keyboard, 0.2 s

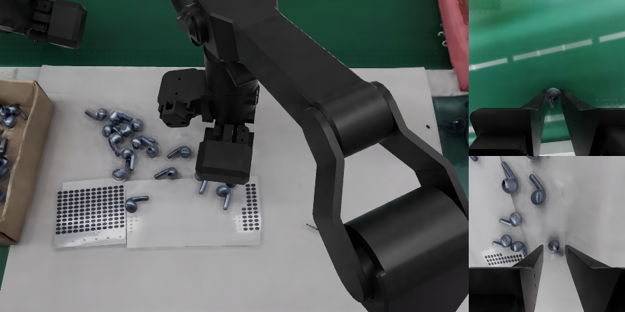R -1 578 297, 0 100 -1, 12 1 99, 28. L -308 595 500, -3 88 47, 98 12 -18, 15. Camera 630, 0 91 42, 100 0 0

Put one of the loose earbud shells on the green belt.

R> f7 s1 x1 L> d1 f2 x6
